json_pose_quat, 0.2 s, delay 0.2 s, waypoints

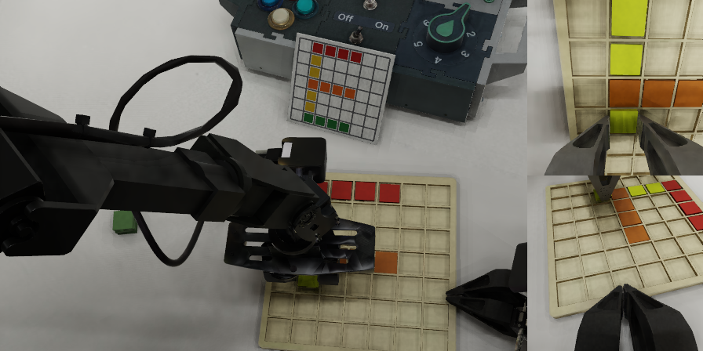R 190 -93 18, 23 81 -54, 96 -28 -1, 0. L 212 71 23, 1 -1 -100, -5 -100 1, 22. Camera 0 4 729, 42 16 -89, 7 -99 -14
{"right": {"position": [0.190, -0.093, 0.018], "rotation": [0.291, -0.705, -0.524, -0.379], "gripper": 0.000}, "left": {"position": [0.212, 0.071, 0.023], "rotation": [0.005, 1.000, -0.026, 0.004], "gripper": 0.022}}

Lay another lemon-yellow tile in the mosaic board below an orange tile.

{"right": {"position": [0.190, -0.093, 0.016], "rotation": [0.286, -0.710, -0.523, -0.373]}, "left": {"position": [0.208, 0.071, 0.019], "rotation": [0.000, 0.999, -0.036, 0.000], "gripper": 0.012}}
